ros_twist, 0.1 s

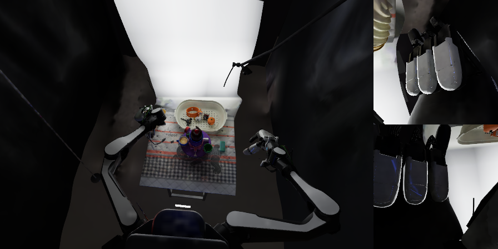R 412 -322 127, 24 76 -61, -85 47 25, 69, tips 33 120 73, 36 25 80, 22 74 7, 37 72 -7, 50 71 -23. L 582 201 64, 42 -40 -82, 33 91 -27, 77, tips 20 -123 81, 20 -19 83, 19 -76 9, 34 -74 0, 49 -77 -18. Camera -94 -8 1162, 52 1 -86, 4 -100 1

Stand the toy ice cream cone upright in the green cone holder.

right_twist: {linear: {x: 0.000, y: 0.000, z: 0.000}, angular: {x: -0.03, y: -0.04, z: -0.15}}
right_gripper: {position: 0.076}
right_thumb: {thumb_x: 0.000, thumb_y: 0.000, thumb_z: 0.000}
right_index: {index_x: 0.000, index_y: 0.000, index_z: 0.000}
right_middle: {middle_x: 0.000, middle_y: 0.000, middle_z: 0.000}
right_ring: {ring_x: 0.000, ring_y: 0.000, ring_z: 0.000}
right_little: {little_x: 0.000, little_y: 0.000, little_z: 0.000}
left_twist: {linear: {x: 0.000, y: 0.000, z: 0.000}, angular: {x: 0.00, y: 0.00, z: 0.00}}
left_gripper: {position: 0.075}
left_thumb: {thumb_x: 0.000, thumb_y: 0.000, thumb_z: 0.000}
left_index: {index_x: 0.000, index_y: 0.000, index_z: 0.000}
left_middle: {middle_x: 0.000, middle_y: 0.000, middle_z: 0.000}
left_ring: {ring_x: 0.000, ring_y: 0.000, ring_z: 0.000}
left_little: {little_x: 0.000, little_y: 0.000, little_z: 0.000}
